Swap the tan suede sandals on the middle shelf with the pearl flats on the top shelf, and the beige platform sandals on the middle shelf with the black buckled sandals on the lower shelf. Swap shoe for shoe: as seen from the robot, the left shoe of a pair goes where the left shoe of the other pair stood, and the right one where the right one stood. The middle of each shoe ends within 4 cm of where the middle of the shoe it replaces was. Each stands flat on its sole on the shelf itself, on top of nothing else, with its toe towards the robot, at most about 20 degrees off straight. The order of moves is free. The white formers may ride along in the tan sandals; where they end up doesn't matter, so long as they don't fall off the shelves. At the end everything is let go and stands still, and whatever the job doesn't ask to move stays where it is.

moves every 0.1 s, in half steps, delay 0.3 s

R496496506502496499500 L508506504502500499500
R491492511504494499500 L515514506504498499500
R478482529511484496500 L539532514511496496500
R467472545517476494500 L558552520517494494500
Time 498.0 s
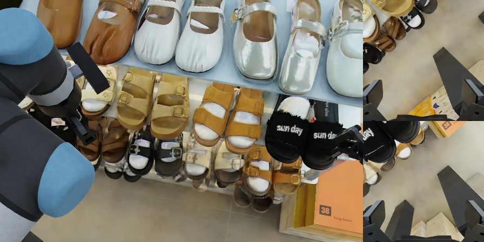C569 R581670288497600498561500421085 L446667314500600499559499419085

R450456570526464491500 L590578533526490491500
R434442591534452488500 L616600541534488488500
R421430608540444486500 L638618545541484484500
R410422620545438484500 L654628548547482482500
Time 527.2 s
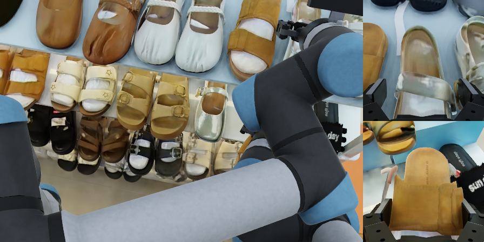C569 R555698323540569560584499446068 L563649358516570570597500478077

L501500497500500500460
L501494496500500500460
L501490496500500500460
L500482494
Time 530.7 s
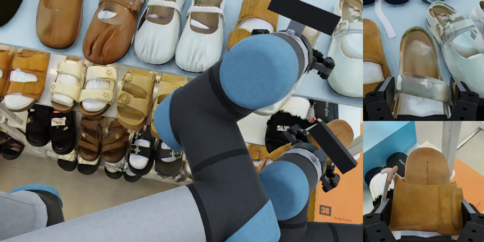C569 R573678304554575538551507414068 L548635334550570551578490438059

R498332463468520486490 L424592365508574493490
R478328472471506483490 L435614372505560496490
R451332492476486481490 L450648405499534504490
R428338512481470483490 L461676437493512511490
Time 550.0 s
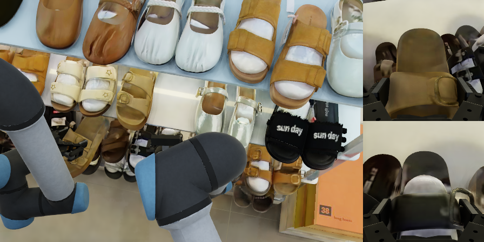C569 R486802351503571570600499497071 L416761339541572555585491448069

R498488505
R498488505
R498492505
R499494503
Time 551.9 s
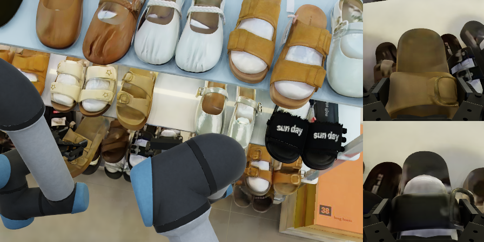C569 R486791346504568574600502492071 L416761339541572555585491448069

R475316367492490501490
R476324350484484497490
R476332337480478492490
R477338330478474491490
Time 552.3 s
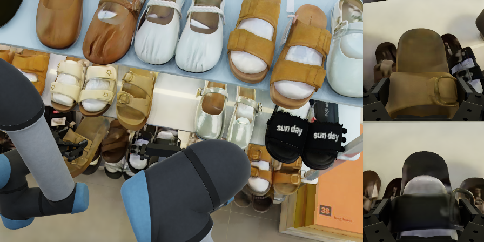C569 R484768335503565576599507491071 L416761339541572555585491448069

R483338347482476491490
R489338364487478492490
R502338406495484493490
R510336442504492494490
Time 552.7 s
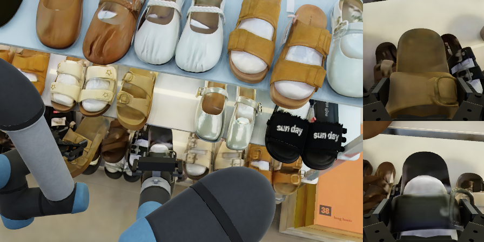C569 R480748316498571570600504499071 L416761339541572555585491448069

R523354492509502495490
R532368531511510494490
R542394585509518495490
R549414629506524494490
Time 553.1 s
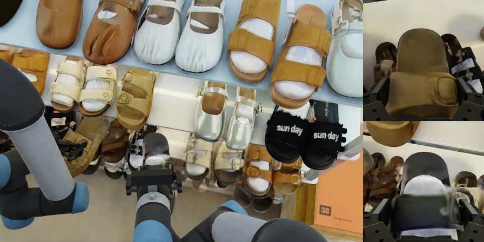C569 R480728306496572569600501505071 L416761339541572555585491448069

R548434663503526497490
R543450686499524498490
R534464679498520501490
R527476664496516501490
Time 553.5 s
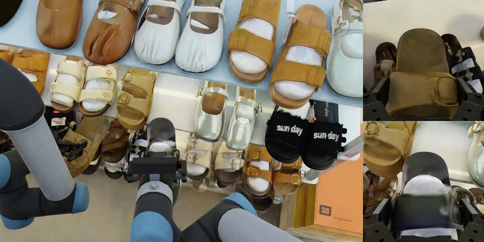C569 R485716316503569572600499497071 L416761339541572555585491448068

R519486629496512501490
R514494597496508501490
R509498563496506501490
R505502539
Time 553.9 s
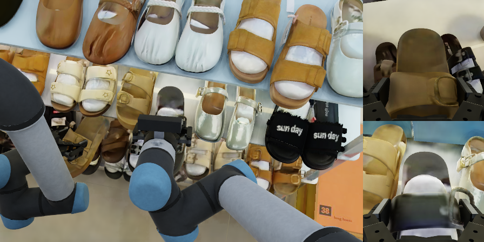C569 R489711337508570571599500489071 L416761339541572555585491448068

R503504520
R502506512
R502506506
R502506506
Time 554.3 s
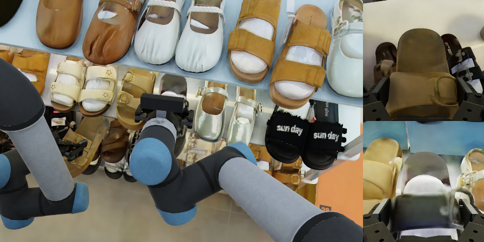C569 R490710344509570570599500487071 L416761339541572555585491448068

R501506504
R501506502
hold
hold
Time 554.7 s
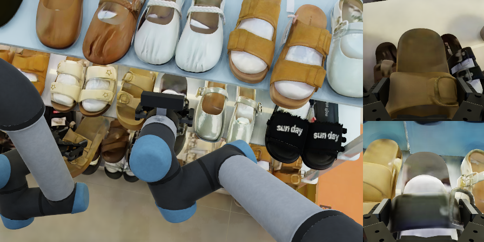C569 R490710344509571570599500487071 L416761339541572555585491448068

hold
hold
hold
hold
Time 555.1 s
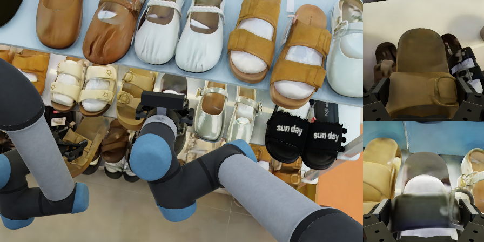C569 R490711345510571570599500487071 L416761339541572555585491448068

R501506510
R501514521502498499490
R502528537
R505540551
R506546561
R508550567
R507546563
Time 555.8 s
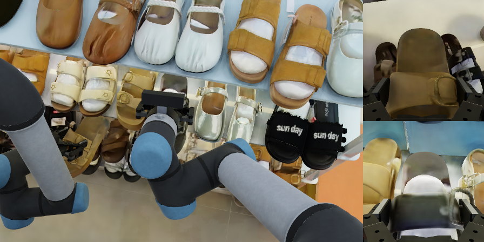C569 R490713347509571570599500487071 L416761339541572555585491448068

R508540559
R506534549
R505530539
R505520526
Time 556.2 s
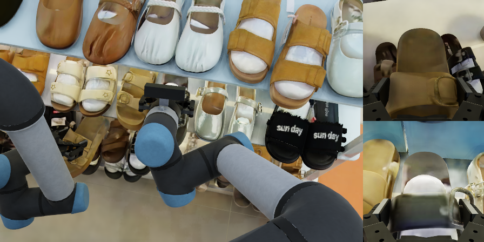C569 R491719355509571570599500487071 L416761339541572555585491448068

R503514516
R501508510
R500504506
R501502504
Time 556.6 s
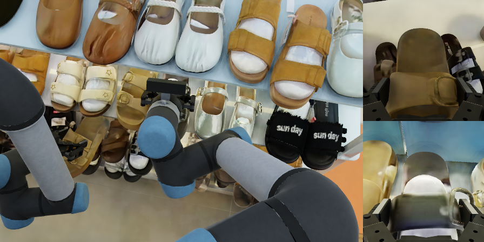C569 R491722359509571570599500487071 L416761339541572555585491448068

hold
hold
hold
hold
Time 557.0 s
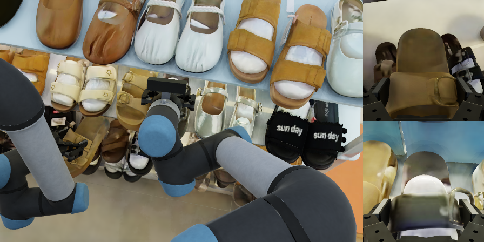C569 R492722360509570570599500487071 L416761339541572555585491448068

hold
R499500498502500499514
R499500498502500499514
R499500498502500499514
R499500498500500500514
R499492490500500500511
R497484484
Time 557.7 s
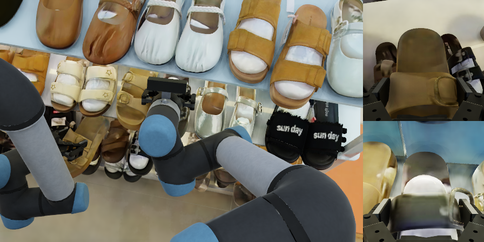C569 R492722360509570571599500487074 L416761339541572555585491448068

R495462466
R492442452
R475442447501502497500
R460450446501504496500
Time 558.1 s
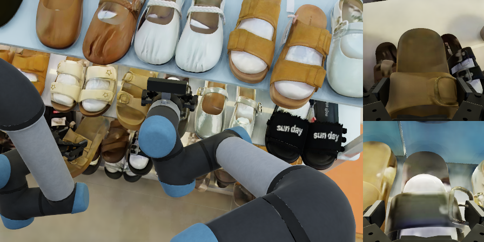C569 R492722359509570571599500487085 L416761339541572555585491448068

R422462465501506496500
R391470485499506498500
R372474508498506501500
R360476525499506503500
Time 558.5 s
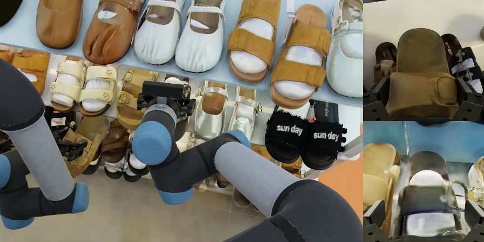C569 R488716353511570571599498486085 L416761339541572555585491448068

R380482527499506504500
R403486525499504504500
R436490516
R461494509
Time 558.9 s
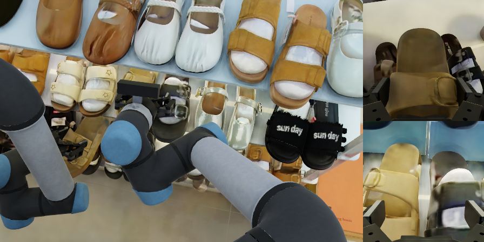C569 R473713354513570570599498484085 L416761339541572555585491448068

R479496505
R488498502
R494498502
hold
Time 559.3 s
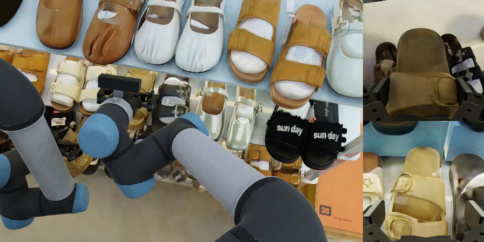C569 R466712356512570570599500483085 L416761339541572555585491448068

hold
hold
hold
hold
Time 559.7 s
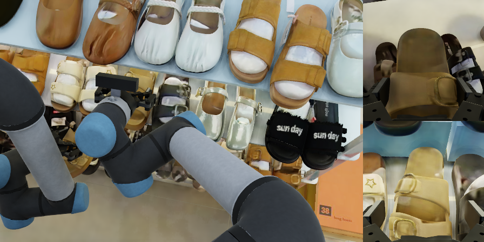C569 R465712356512571570599500483085 L416761339541572555585491448068

R503506509
R505512521
R508528542
R510540560
R512550566
R512554566
R511552557
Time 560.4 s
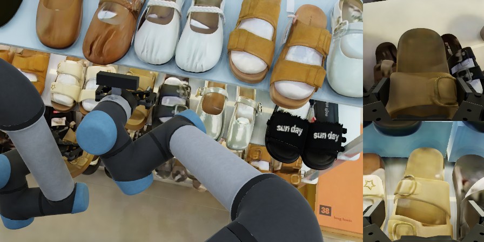C569 R466714359512571570599500483085 L416761339541572555585491448068

R511546551
R510538541
R508532535
R507522525
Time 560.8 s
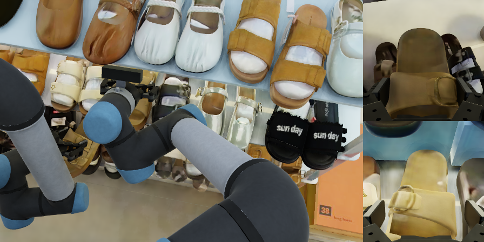C569 R467720367512571570599500483085 L416761339541572555585491448068

R504514518
R503508509500500500460
R502502506500500500460
R501500504500500500460
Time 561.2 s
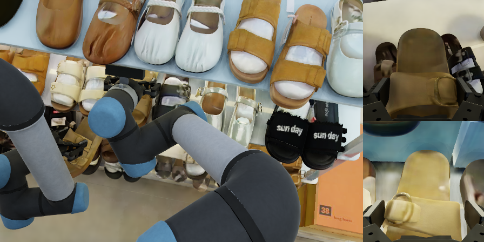C569 R468724370512571570599500483085 L416761339541572555585491448068

R501500502
R502500499500500500460
R502502499500500500460
R501496497500500500460
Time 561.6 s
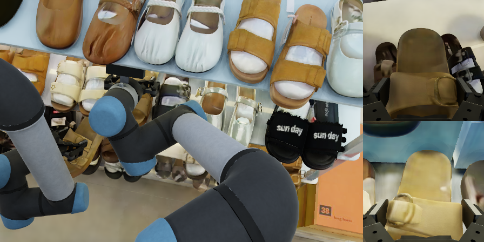C569 R468724371512571570599500483075 L416761339541572555585491448068

R501492497
R502484495
R502476493
R501472491
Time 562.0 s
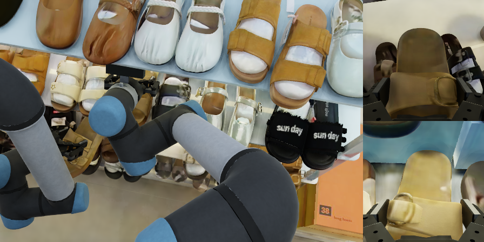C569 R468724371512570570599500483074 L416761339541572555585491448068

R501468489
R499474490
R499478492
R498484494
R499486496
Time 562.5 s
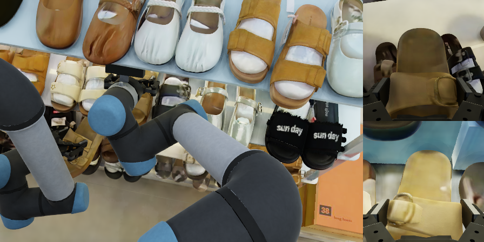C569 R468722370512571569599500483073 L416761339541572555585491448068

R499488496
R499488498
R501490497
R501492497
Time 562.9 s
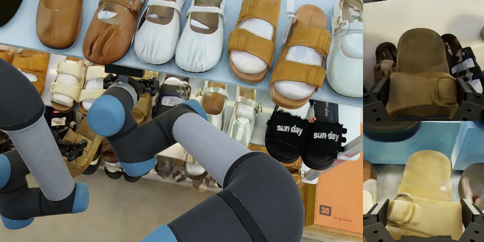C569 R468721370512571569599500483073 L416761339541572555585491448068

R502496499
hold
hold
hold
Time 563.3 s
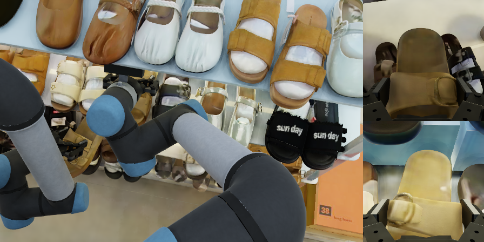C569 R468719369512571570599500483073 L416761339541572555585491448068

hold
R497500491
R495496480
R486484454501496502490
R476470430502492506490
R472444402506486513490
R471420379510480518490
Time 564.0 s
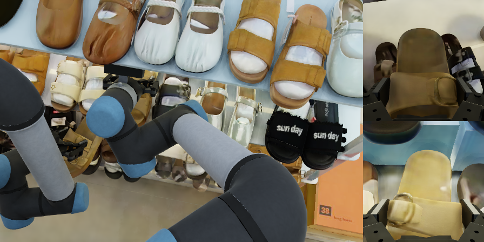C569 R467719368512571570599500483073 L416761339541572555585491448068

R493392369515476518490
R516372368519474519490
R556368379519478512490 L494508496502498495490
R587370390517482507490 L490516491504496488490
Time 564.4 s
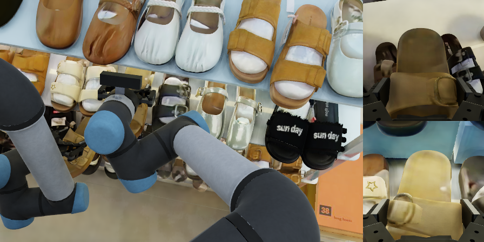C569 R464712356504569572599505489073 L416761339541572555585491448068

R632390404513492500490 L486528484507492478490
R667410413509500495490 L482538479509490470490
R696436424503510490490 L487548475512488466490
R715458430498516488490 L493554473511486464490
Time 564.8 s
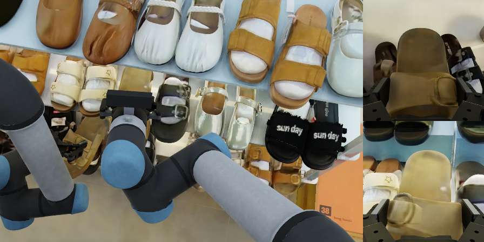C569 R471696342495563577599511498073 L415763338543570556585489449068

R728478436494524489490 L512554475510486469490
R735492440492530490490 L528554478508488474490
R739502445490534491490 L554546484505492484490
R740508447491538493490 L575538489501496489490
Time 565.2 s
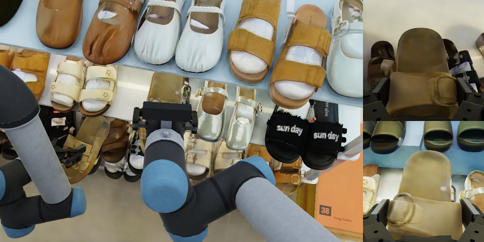C569 R495688333500562578600507494073 L414768335549562562586479453068

R740512447491542493490 L604524496501502496490
R740514447492546494490 L625512499500508500490
R738516448490548497490 L656498503502514499490
R738518448490550497490 L680486506504520499490
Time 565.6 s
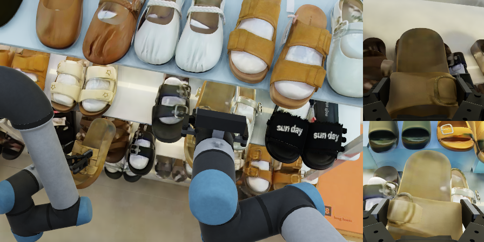C569 R524688327514564575598503479073 L421774333551557564585474455068

R707518456491544499490 L699480507504520492490
R675516463491538499490 L710478508502520489490
R620512473494526500490 L711488512496510482490
R573510483496516499490 L709498517489500481490
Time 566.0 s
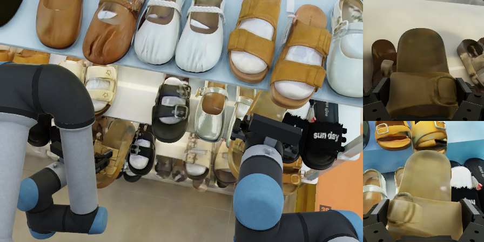C569 R553689321530566569592500460073 L440774334555557561582474450068

R539506491498508501490 L684526525480480484490
R518506496 L659550532471462489490
R508504499 L620574530470446504490
R504504499 L588594529472436518490
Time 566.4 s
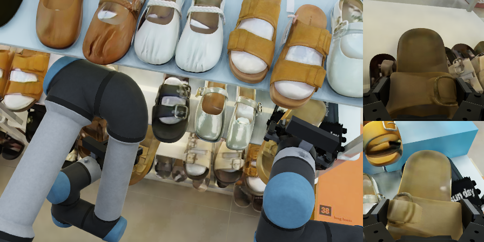C569 R567690318537568564587499450073 L465773336561555558579467448068

L566596520486440539490
L553592511496446554490
L542572507508460561490
L537552502515472561490
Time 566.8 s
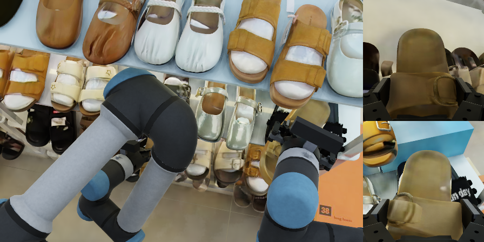C569 R568691317537568563587500450073 L479784340545565561589464471067

L530530500515484550490
L525514498514490540490
L516504499511496526490
L513500500507498514490
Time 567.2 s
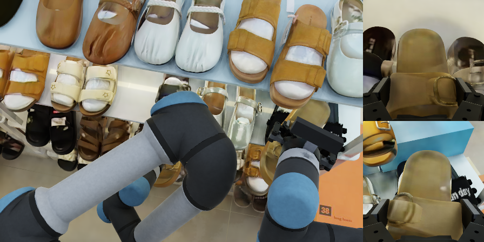C569 R568691317537568563587500450073 L483793340517571568598489486067

L509498501505498507490
L507496502
L505496502
L505496502
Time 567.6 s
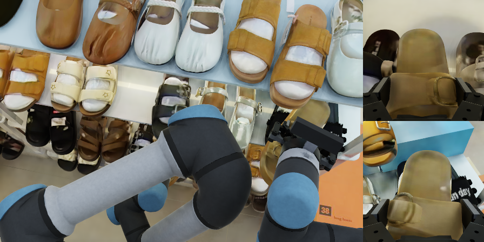C569 R568691317537568563587500450073 L484794340509570571599500488067

L503496503
L503496501
hold
hold
